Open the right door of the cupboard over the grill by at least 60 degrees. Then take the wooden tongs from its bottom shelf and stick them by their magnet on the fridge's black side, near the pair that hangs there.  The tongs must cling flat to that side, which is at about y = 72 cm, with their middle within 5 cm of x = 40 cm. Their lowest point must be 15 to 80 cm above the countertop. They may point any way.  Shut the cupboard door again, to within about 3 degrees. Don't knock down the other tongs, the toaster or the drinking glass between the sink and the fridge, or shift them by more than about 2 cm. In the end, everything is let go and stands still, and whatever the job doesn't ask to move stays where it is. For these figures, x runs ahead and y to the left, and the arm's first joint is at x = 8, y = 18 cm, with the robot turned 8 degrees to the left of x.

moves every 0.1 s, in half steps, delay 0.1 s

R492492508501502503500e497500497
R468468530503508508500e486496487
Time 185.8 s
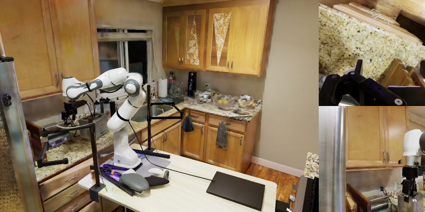C518 R331661631491600501474498403085e455579615

R435430566506516518500e469494476
R401386610510524528500e447488462
R379348651516530535500e423484456
R373320685518534538500e404482459
R406366638515524526500e420484474
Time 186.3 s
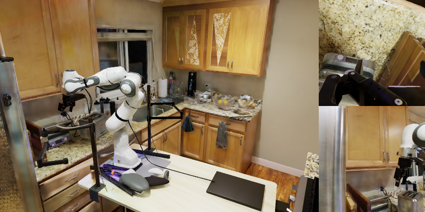C518 R316640651473596510459498409085e449578610

R414356655517524527500e411484484
R422340673520528530500e407484493
R430312705524532534500e399484498
R452358653518522525500e422488504
R466362651518520523500e426488514
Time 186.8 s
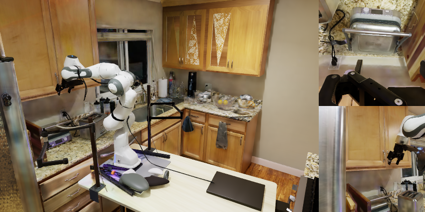C518 R305610684458586529442500418085e436576606

R475370639519518521500e433490519
R483374632519518521500e438492519
R491402603513512514500e451494518
R489442561508506508500e468496514
R488472528
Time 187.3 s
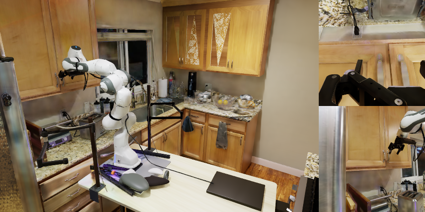C518 R304590706453578542433500425085e427575608

R487490510
R490494504
R491496505
R493496506
R495496507
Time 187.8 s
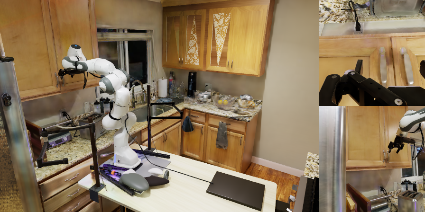C518 R303589706453577543433501425085e425574609

R496498505
R497498503
hold
hold
hold
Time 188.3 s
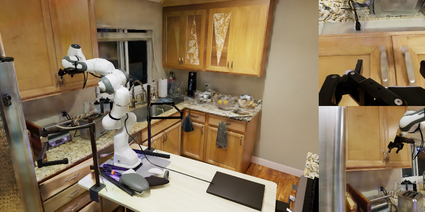C518 R302589707452577542434500425085e424574610

hold
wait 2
R494510508500500500461
R488518519500500500461
R473526532500500500460
R460530544500500500465
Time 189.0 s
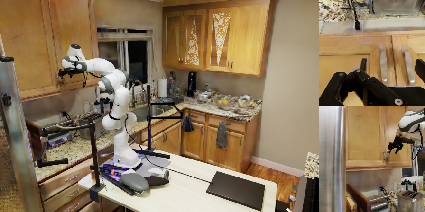C518 R301590708452577542434500425065e423574611

R454530546500500500474
R452524547501500498483
R461516540503502497493
R468508534
R476502525
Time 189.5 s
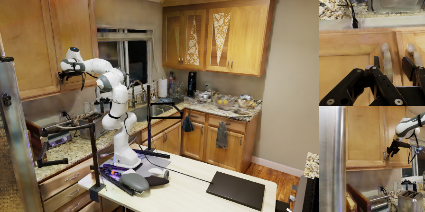C518 R293595716451577541435499424039e418573618

R481500520
R487500514501504498494
R493500510501504498494
R497500507503506499489
R499500506503506499495
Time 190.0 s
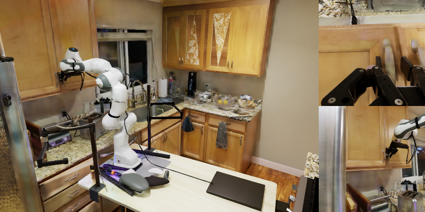C518 R290595717451577541436499424032e417572621

R500500504503506499494
R500500504503506497500
R500500504501504498473
R499500502501502498474
R501502503500500500476
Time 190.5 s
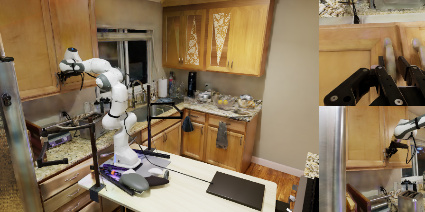C518 R290595718452577543434500425015e417572622

R501502498498500499485
R501502498500500500485
R501502498500500500485
R513502490500496500490
R528502481498492499490
R556502465498482499490
R585502449500474500490
R623502435500466500490
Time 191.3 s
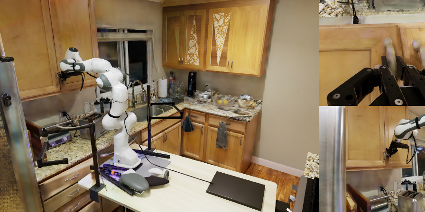C518 R293595717449577540438499422015e420573619

R653502426501462498490
R672502428503460499490
R683502433502458501490
R687502445501458503490
R687500454503458503490
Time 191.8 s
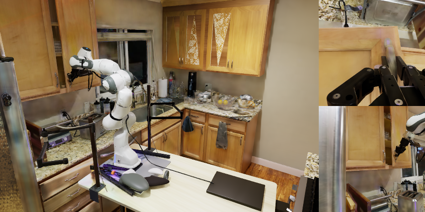C518 R316595706443578526459500409015e435576608

R684500467502458505490
R679500478501458507490
R671500491501458509490
R666500499501458509490
R658500511502458510490
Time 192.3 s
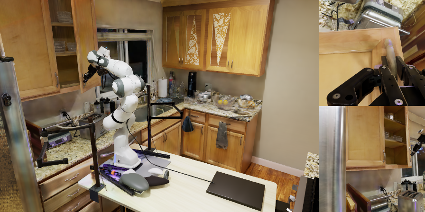C518 R348595702440579510484500401015e451581602

R653500518502458510490
R649498529501458507490
R646498534502456505490
R637498541501456503490
R626498545499456502490
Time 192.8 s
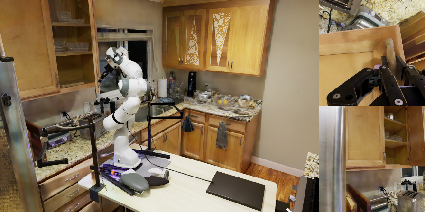C518 R378595708436577496508501400015e459583606

R604498542500460500490
R584498538498464499490
R558498527498470499490
R540498517498476499490
R521498507500482500490
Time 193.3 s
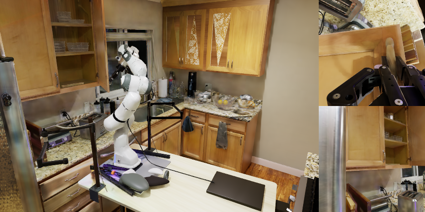C518 R394595716438577485524500403015e461581616

R508498501500486500490
R502498496499488502490
R498498495501490503490
R498498495501490503490
R498498495500490504490
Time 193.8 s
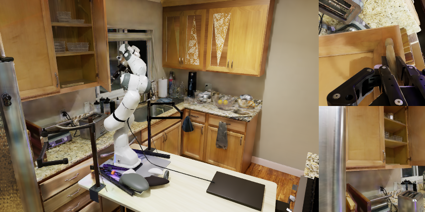C518 R396595717439578483526500403015e460580618

R496498494500490504490
R496498494501492503490
R496498494
R498498495
R500498496
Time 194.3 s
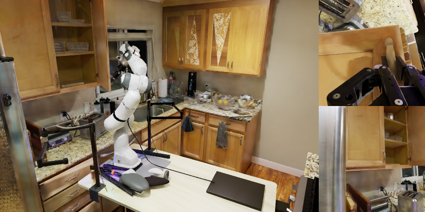C518 R395595716439577481530500405015e460580619

R500498496
R500498496
R500498496
R501498498499500502528
R502500501499500502528
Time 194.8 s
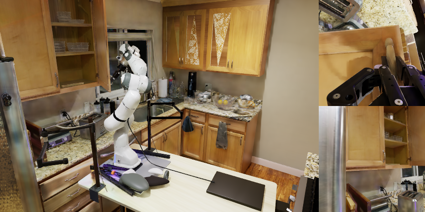C518 R395595716439577481530501405015e460580620

R502500501499500502527
R502498505499502502519
R512482512499504502510
R521466518
R540430533
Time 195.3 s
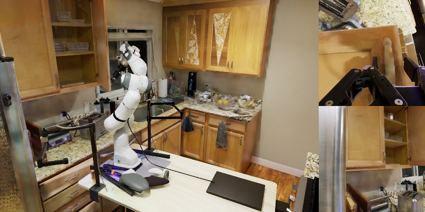C518 R397594716440577480531500405043e460580621

R553402544
R570388525501508498500
R579388503501514492500
R573424446503522484500
R566458397505530478500
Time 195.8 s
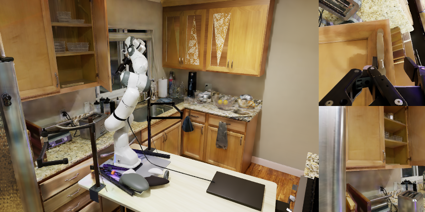C518 R409578716440578482529500404043e459579622

R530498365505532474500
R496520342507534475500
R437542351505528478500
R396558371504524480500
R364568405505520483505
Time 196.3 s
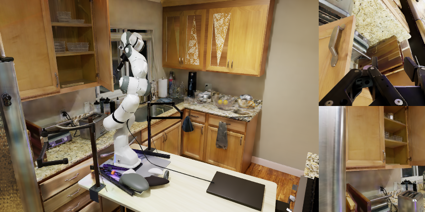C518 R407576689451587491517499401043e459583605

R347574430506518485505
R337572463510512487505
R331568489512506488500
R333560529515496489500
R336554563519488491500
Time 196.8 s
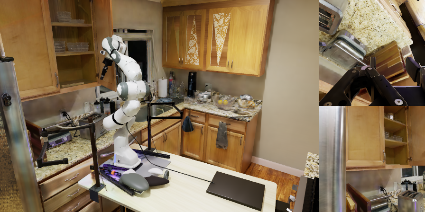C518 R376587679463593497519505402049e455584599

R343544598521480492500
R352540624522472490500
R360534640524468489500
R365528649527466488500
R364522651527466488500
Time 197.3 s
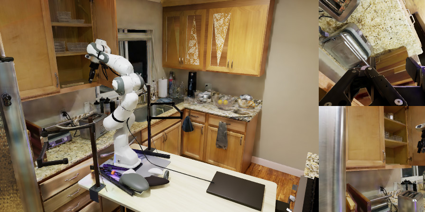C518 R350595698468595501540514410049e443576613

R364518651530464487500
R362516650530464487500
R362516650530464487500
R359516651530464487500
R359518653529464488500
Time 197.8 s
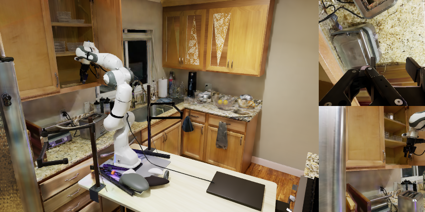C518 R328600718475597507561522424049e425572631

R362516650528468490500
R368514646525472491500
R382510634521480496500
R391506623518488499500
R405502610513496501500
